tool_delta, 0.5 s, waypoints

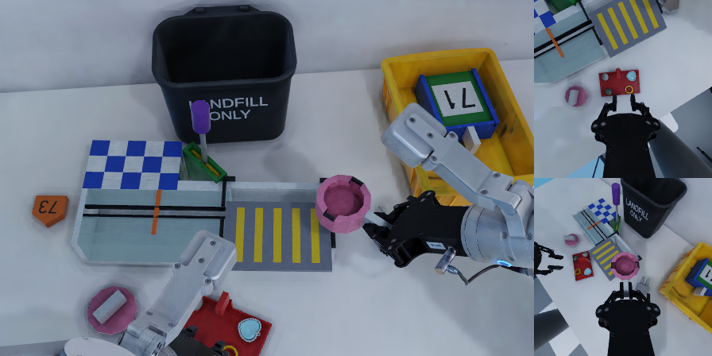R 128 594 290, -53 74 41, 61 0 79, 10. L -73 651 171, 22 88 42, 89 -1 -45, 29. Camera 744, 0 86 51, 100 0 0

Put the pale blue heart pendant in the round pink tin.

R500500500500500500490 L529539541504510480509
